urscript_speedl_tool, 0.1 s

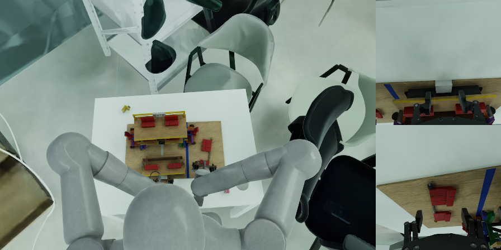R 69 1227 335, 10 87 49, -99 2 16, 66. L -115 1228 268, -3 91 42, -100 -1 -7, 47. Camera 1278, 0 92 40, 100 1 0

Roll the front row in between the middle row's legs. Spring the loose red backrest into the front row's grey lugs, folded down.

speedl(in_tool([-0.006, 0.009, 0.052, 0.00, 0.00, 0.00]), a=5) # right
rq_move(15) # right
speedl(in_tool([0.010, -0.003, 0.060, 0.00, 0.00, 0.00]), a=5) # left
rq_move(87) # left
